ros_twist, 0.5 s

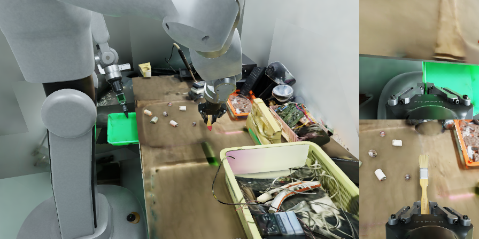R 443 -35 72, 10 48 -87, 98 -20 0, 17. L 160 305 -65, 20 -54 -82, -3 -84 55, 5. Camera 152 -798 600, 20 82 -54, 97 -23 0

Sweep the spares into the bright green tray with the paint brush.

right_twist: {linear: {x: 0.007, y: 0.041, z: -0.030}, angular: {x: -0.04, y: 0.01, z: 0.32}}
right_gripper: {position: 0.000}
left_twist: {linear: {x: -0.003, y: -0.179, z: 0.001}, angular: {x: 0.00, y: 0.00, z: 0.00}}
left_gripper: {position: 0.000}
